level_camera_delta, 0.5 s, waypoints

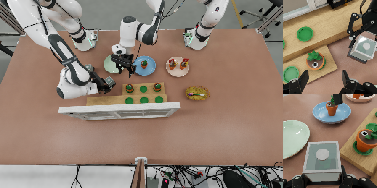R -257 845 383, 55 70 47, 65 0 -76, 61. L -129 759 414, -18 89 -41, -92 -1 39, 70. Camera 935, -2 94 33, 100 2 0

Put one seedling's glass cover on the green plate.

R500500500500500500486 L396511486494552503501
